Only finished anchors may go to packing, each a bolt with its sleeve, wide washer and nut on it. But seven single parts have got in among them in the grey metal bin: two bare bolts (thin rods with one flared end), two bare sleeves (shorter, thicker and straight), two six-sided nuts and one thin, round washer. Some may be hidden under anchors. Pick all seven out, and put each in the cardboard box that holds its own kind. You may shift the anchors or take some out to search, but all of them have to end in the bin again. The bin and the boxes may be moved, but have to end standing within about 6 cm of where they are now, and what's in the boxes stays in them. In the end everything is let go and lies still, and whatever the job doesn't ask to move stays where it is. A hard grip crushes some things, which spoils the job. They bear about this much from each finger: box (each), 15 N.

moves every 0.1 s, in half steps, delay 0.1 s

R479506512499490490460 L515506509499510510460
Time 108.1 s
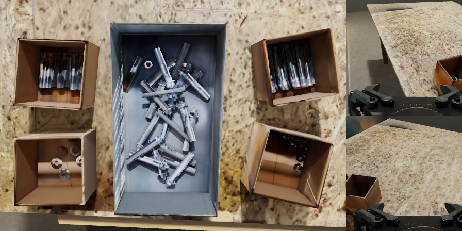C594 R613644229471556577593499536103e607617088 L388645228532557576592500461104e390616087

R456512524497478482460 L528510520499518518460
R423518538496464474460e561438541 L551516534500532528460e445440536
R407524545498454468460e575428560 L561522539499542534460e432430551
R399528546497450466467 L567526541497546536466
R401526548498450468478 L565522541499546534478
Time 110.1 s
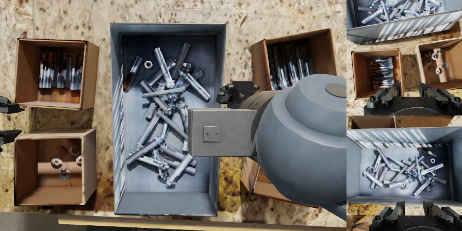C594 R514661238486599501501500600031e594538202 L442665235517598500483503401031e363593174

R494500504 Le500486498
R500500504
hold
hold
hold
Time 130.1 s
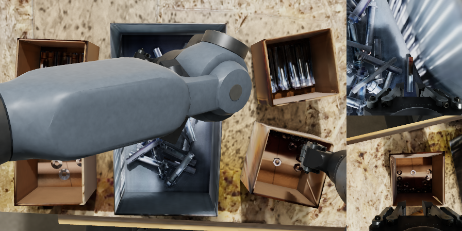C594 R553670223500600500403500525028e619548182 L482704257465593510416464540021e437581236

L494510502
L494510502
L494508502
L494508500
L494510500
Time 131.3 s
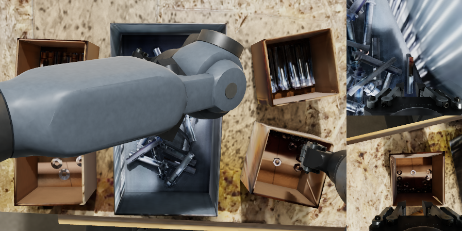C594 R553670223500600500403500525028e619548182 L481707258465593510416464540016e437583236

L498504500500500500488
L498502500500500500492
L498502500500500500491
L500502500500500500491
L502480498
L506456496
L512422495
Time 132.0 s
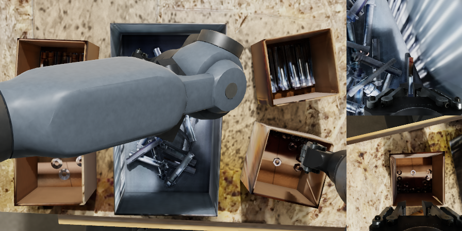C594 R553670223500600500403500525028e619548182 L481705257465593510415464539010e437581236

L517402493
L521382490
L521372490
L515376493e501396460
L510384493502502496491e496396454
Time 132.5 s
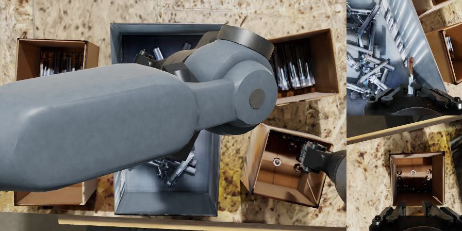C594 R553670223500600500403500525028e619548182 L485679255465593509415465539010e434565231

L486424497503500492491
L466460499503498488491
L471488494500498494491
L492496495e497484490
L502500496e510486493
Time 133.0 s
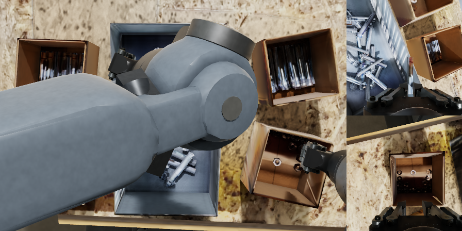C594 R553670223500600500403500525028e619548182 L481666254471595510412469537010e426552224

hold
hold
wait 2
L470498500501498490491
L440498501503494482491
L398498502502488472491
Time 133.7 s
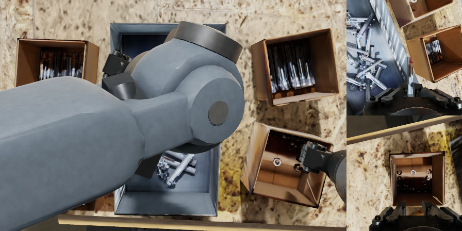C594 R553670223500600500403500525028e619548182 L478665255475596511411473537010e421552220

L379502497499486466491e314534404
L377532498499484466491e325562397
L395558494500488470491
L435600487496492480491
L469624490497496490491
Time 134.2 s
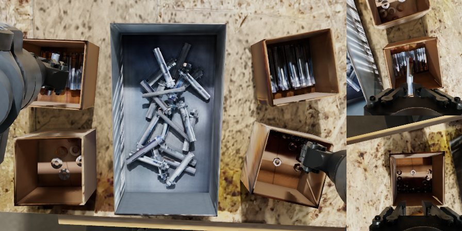C594 R553670223500600500403500525028e619548182 L451673256500599511404497527010e383565202

L493622490
L494606494e514534531
L498574500e518514529
L496550500
L496522504500498500522
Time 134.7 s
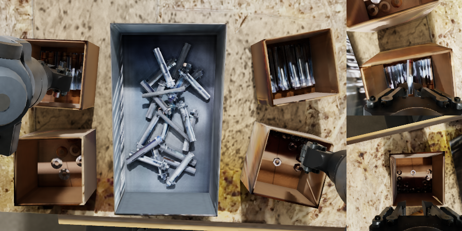C594 R553670223500600500403500525028e619548182 L449697255503599510403501526010e381576205

L498508500500498500522
L498500502500498500518e508486505
L498500500500500500506e508486505
hold
hold
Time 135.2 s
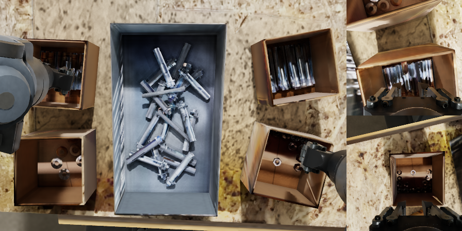C594 R553670223500600500403500525028e619548182 L449699255503599510403501526030e383575206

hold
hold
hold
R475496508500518500500 L500470502
R449494516500536500500 L500438502
R418490530500554500500 L500398502
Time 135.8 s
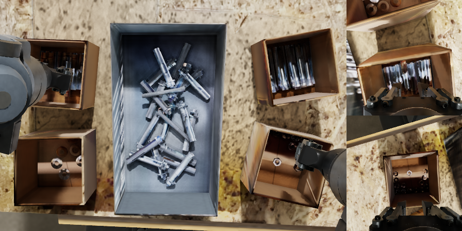C594 R549669224499600500406499535028e616547185 L448696255503600509403501525030e383572205

R397490536498568502500 L500374500e497426456
R387488543498572502500 L484384495496500502500e501428456
R387488543498574502500e426504580 L461408487488500505500
R387494545500572502488e422510578 L457456487486500505500
R385502543498570502488 L452480498490500507500
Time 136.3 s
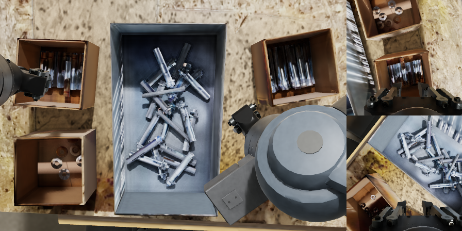C594 R523666232496600499446499584026e596543205 L445671252503600503403502526030e385553196

R397532540498556502491 L465498495494500506500
R407560541498544502500e366488557 L478496502
R439590535498524498500e378508554 L496500500
R457604535502508496500
R470598520 Le532478501
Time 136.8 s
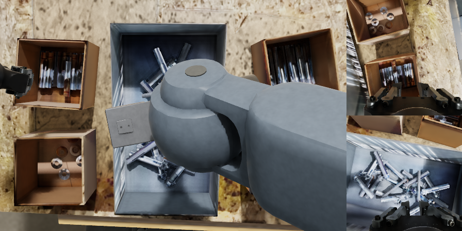C594 R499679242494600500482499598017e570545221 L440670252500600500403500525030e400537195

R471584514 Le540472503
R481558512e447522520
R489542507e453506510
R499518508
R502506504 Le526484502
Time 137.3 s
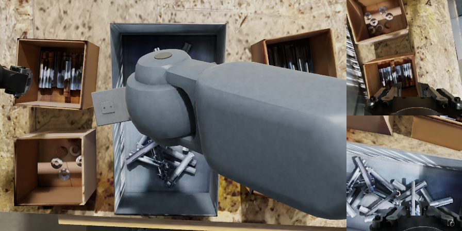C594 R494695245495600500483499598017e558555229 L440670252500600500403500525030e404534196

Le526484502
hold
hold
hold
hold
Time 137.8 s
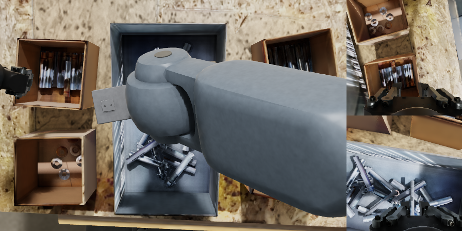C594 R494696245495600500483500598017e558555229 L440670252500600500403500526030e406532196

hold
hold
hold
hold
R498508498
R498514498498500502500
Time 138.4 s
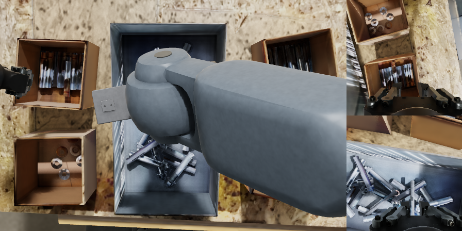C594 R494696245495600500483500598017e557555229 L440670252500600500403500526030e407532196

R498518498
R500518500
R498518500e486506503
R498520500e484506503
R500518500
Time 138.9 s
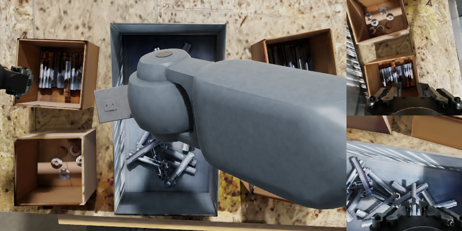C594 R493700245494600499483500598017e556557230 L440670252500600500403500526030e407532196

R500518502
R500512500500500500484
R500506500500500500484
R500502502500500500491
R500502502500500500494
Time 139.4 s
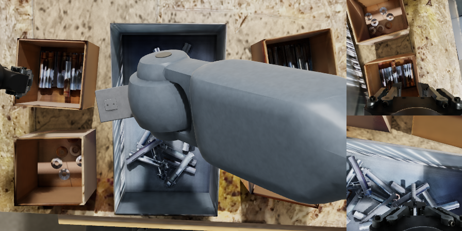C594 R493703245494600499483500599007e555558230 L440670252500600500403500526030e407532196

R500502500500500500494
R500502500500500500495
hold
R506476502
R514450503
R523410510
R527388510
R529378514
